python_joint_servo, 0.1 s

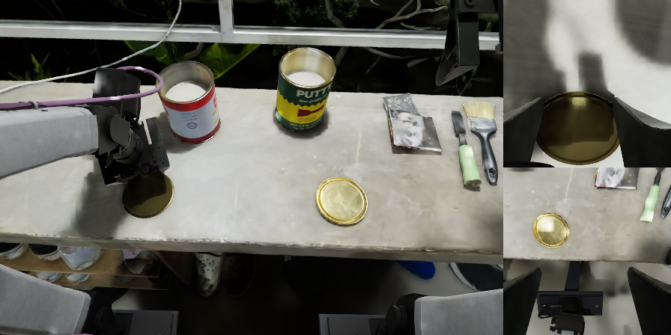R joints -10 87 111 -86 -4 -10, 284 -274 312, 47 0 -88, 2 -100 1, 87. L joints -4 91 45 -21 -10 -21, 302 227 17, 39 15 -91, 34 -94 -1, 71. Camera -9 -7 586, 50 2 -87, 2 -100 -1
right.servo_j([-0.179, 1.516, 1.936, -1.509, -0.077, -0.179])
right.gripper.move(0.087)
left.servo_j([-0.062, 1.597, 0.786, -0.366, -0.173, -0.370])
left.gripper.move(0.071)

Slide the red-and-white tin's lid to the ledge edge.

left.servo_j([-0.067, 1.507, 0.707, -0.415, -0.119, -0.271])
